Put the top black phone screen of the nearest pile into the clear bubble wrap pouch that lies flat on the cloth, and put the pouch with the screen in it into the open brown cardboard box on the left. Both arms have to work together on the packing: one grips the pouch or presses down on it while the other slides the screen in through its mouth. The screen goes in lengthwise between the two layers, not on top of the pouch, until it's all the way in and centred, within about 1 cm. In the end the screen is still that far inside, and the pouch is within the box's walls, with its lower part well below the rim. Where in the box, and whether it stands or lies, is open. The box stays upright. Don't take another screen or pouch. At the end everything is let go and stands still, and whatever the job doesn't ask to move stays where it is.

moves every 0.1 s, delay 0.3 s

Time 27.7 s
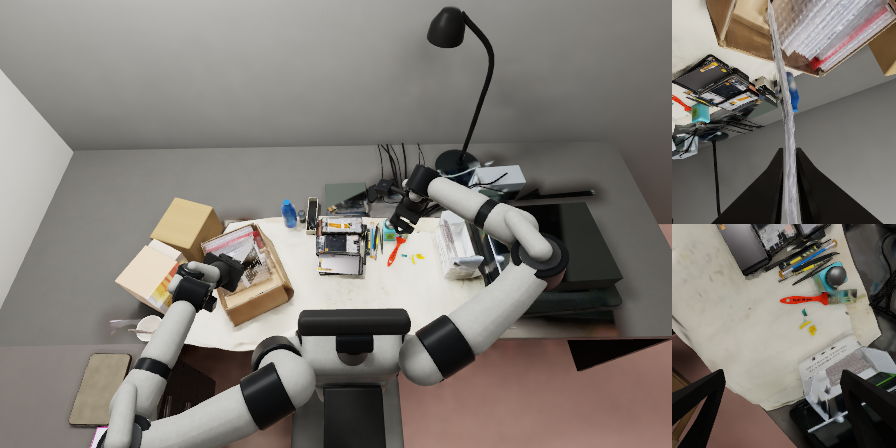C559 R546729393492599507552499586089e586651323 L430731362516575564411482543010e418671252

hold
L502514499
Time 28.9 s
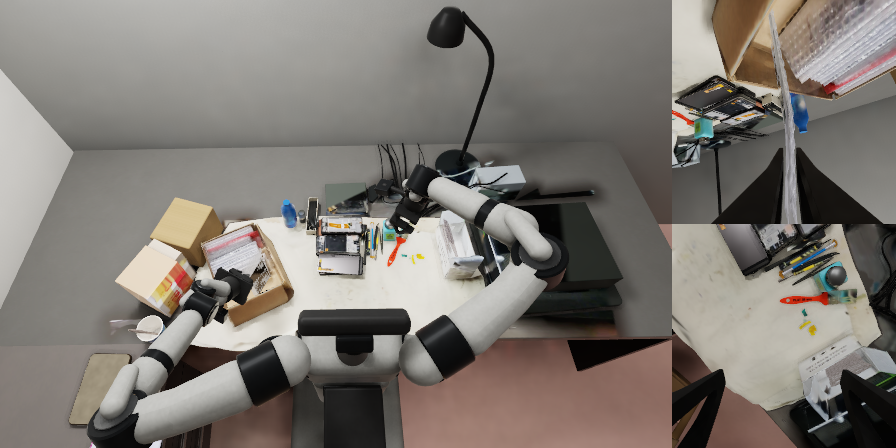C559 R546729393492599507552499586089e586651323 L433751361518574565411483543010e416665261

L495513501
L485510504
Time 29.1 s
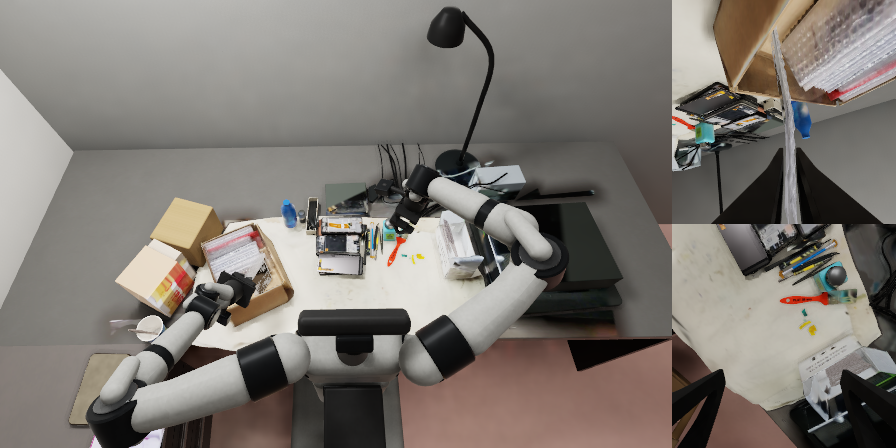C559 R546729393492599507552499586089e586651323 L433756360518574565411483543010e415664265

L476507509
L470509510
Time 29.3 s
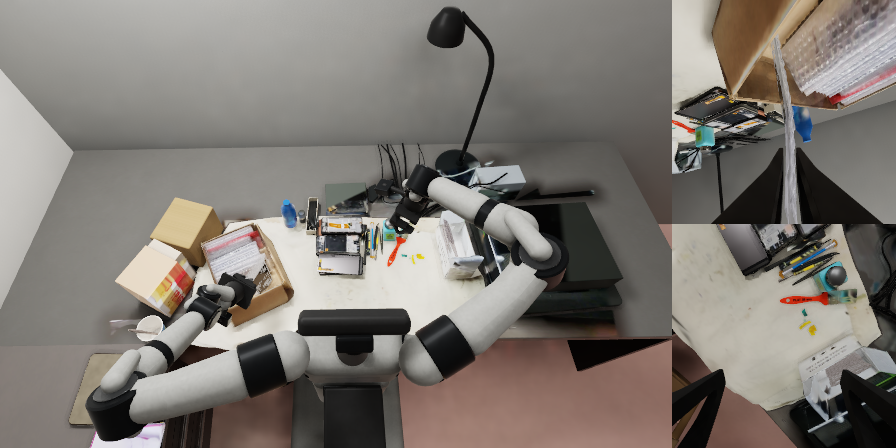C559 R546729393492599507552499586089e586651323 L433759361518574565412482544010e413663269

L473512509
L475514509
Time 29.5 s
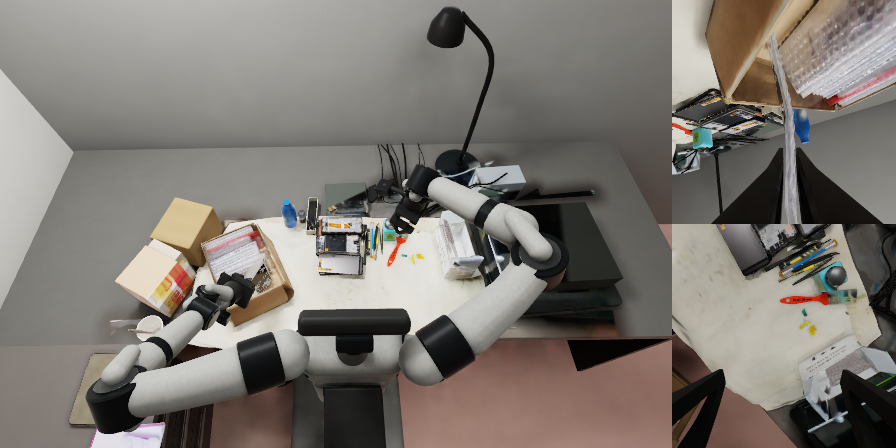C559 R546729393492599507552499586089e586651323 L428759363517573566412481543010e413663272

L478515507
L486512503
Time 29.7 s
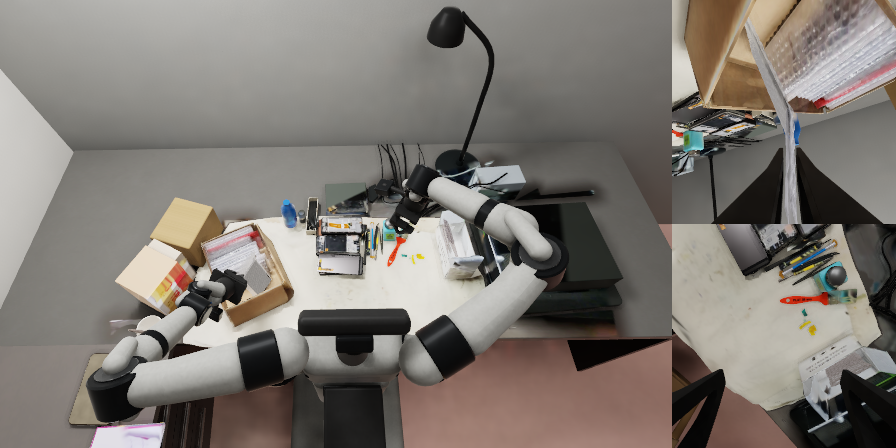C559 R546729393492599507552499586089e586651323 L424760365516573566411481543010e412662275

L490512501
L490512501
